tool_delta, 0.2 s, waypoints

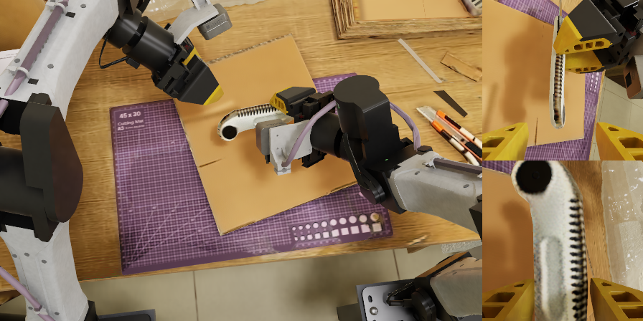R 38 761 310, -70 52 49, -4 -71 70, 37. L -62 688 329, 69 69 -23, 34 -59 -74, 47. Camera 868, -2 95 30, 100 3 0

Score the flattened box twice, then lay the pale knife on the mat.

R511519501496504498463 L493498518494498495501
